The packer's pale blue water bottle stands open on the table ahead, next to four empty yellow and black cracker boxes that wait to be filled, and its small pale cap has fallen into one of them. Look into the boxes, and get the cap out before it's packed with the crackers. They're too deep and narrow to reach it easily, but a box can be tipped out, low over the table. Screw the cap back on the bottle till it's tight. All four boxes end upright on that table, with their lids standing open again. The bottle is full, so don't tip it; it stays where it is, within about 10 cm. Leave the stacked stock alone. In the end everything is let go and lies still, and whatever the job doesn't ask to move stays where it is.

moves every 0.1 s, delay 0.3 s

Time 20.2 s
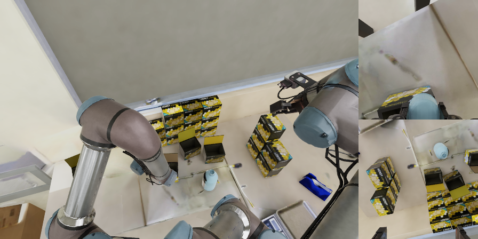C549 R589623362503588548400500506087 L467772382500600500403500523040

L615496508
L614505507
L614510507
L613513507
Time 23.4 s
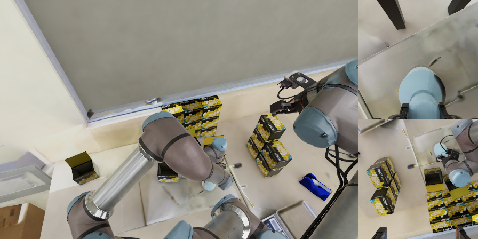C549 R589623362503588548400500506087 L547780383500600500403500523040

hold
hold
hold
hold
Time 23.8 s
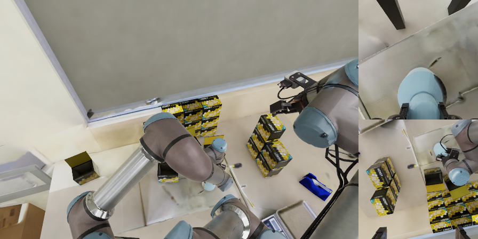C549 R589623362503588548400500506087 L547783383500600500403500524040

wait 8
L500503500500501500490
L500503500500502500490
L500504500500505500490
L500503500500508500490
L500503500500515500490
L500502500500521500490
L500502500500527500490
L500502500500530500490
L500502500500532500490
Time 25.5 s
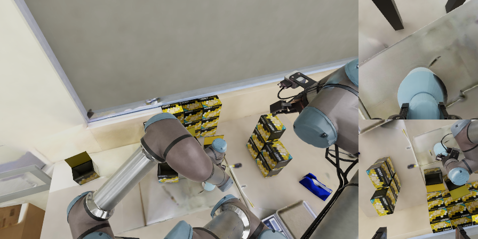C549 R589623362503588548400500506087 L547784383500600500405500530040

L500502500500533500490
L499502500500533500490
L499502500500533501490
L498503500500533501490
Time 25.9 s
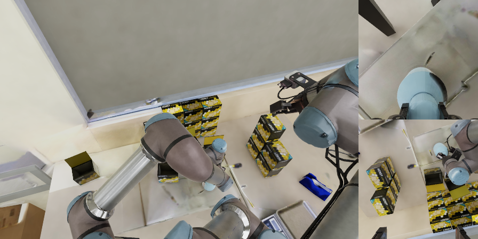C549 R589623362503588548400500506087 L547784383500600500414500552040

L498503500499533501490
L498503499499533501490
L497503499499533501490
L497503498499533501490
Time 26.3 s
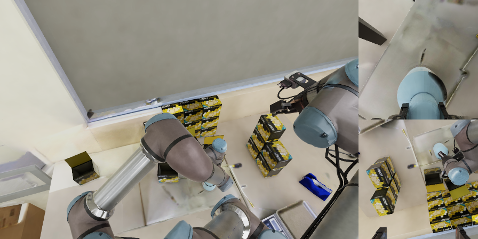C549 R589623362503588548400500506087 L548784384501600501432500573040

L497503498500534501490
L496503499500534501490
L496502499500534501490
L496502498500533501490
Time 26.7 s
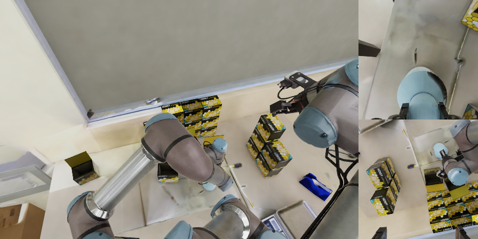C549 R589623362503588548400500506087 L548784384501600500451500587040

L496502498500533501490
L497502499500533501490
L497502499499533501490
L497502499499533501490
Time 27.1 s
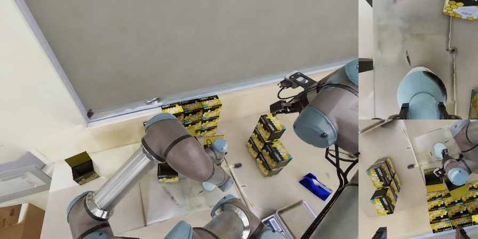C549 R589623362503588548400500506087 L548784384501600500478500597040

L497502499499533501490
L497502499500533500490
L497502499500533500490
L497502499500533500490
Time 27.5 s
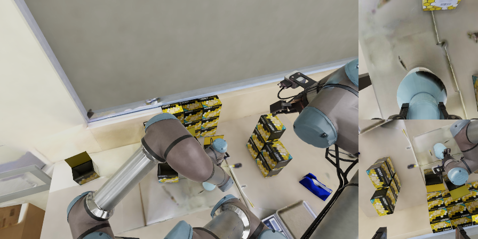C549 R589623362503588548400500506087 L548784383500600500509500600040

L497502499500533500490
L497502499500533501490
L497502499500534501490
L497503499500534501490
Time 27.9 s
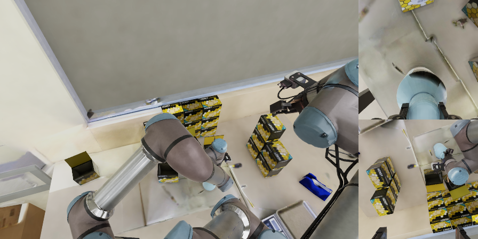C549 R589623362503588548400500506087 L548784383501600500532500595040

L497503499500534501490
L498503499500533501490
L498503499500533501490
L498503499499533501490
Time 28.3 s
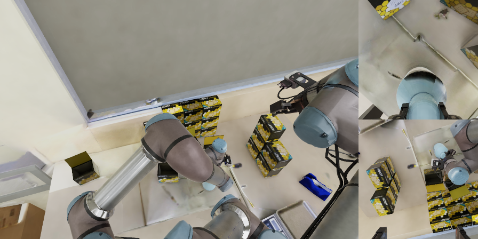C549 R589623362503588548400500506087 L548784383500600500560499580040

L498503499499533501490
L498502499499533501490
L498502499499533500490
L498501499500533500490
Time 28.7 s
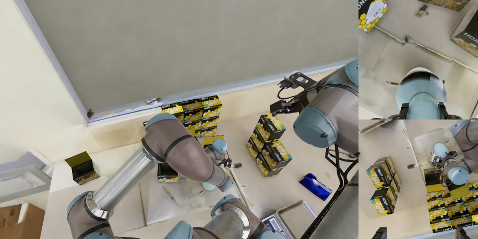C549 R589623362503588548400500506087 L548784384500600501580499560040

L498501500500533500490
L498501500500533500490
L498502500500534500490
L498503500500538500490
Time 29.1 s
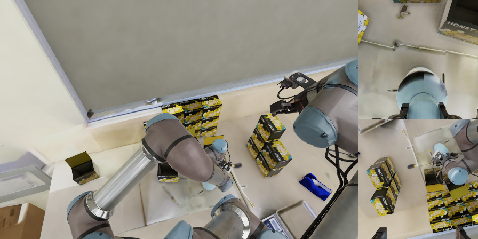C549 R589623362503588548400500506087 L548784383500600500593500536040

L498503499500542500490
L498504499500550500490
L498504499500557500490
L498504499500563501490
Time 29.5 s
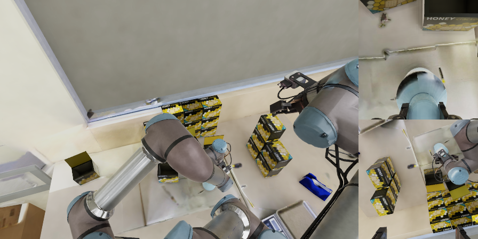C549 R589623362503588548400500506087 L548785383500600500600500508040

L498504500500567501490
L498504500500569501490
L499503500500570500490
L499503500500570500490
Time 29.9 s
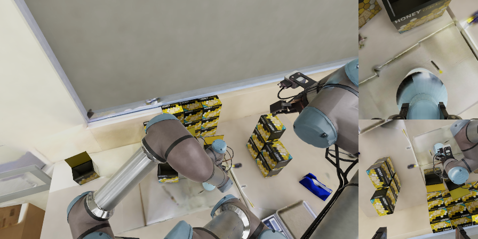C549 R589623362503588548400500506087 L547785383500600500593500463040

L499503499500570500490
L498503500500567500490
L498503499500564501490
L497502499500558501490
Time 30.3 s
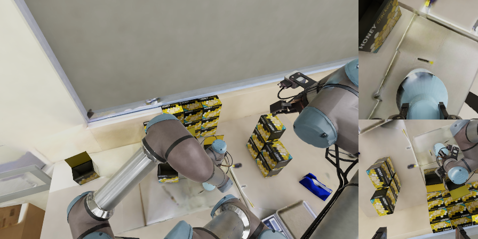C549 R589623362503588548400500506087 L548786383500600501557500418040

L497502499500552501490
L497502499499539501490
L497502499499538501490
L497502499499538501490
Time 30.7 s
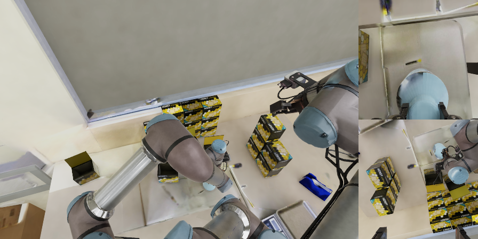C549 R589623362503588548400500506087 L548786383501600501513501401040

L497502499499530501490
L500500500500500500490
L500500500500500500490
L500500500500496500490
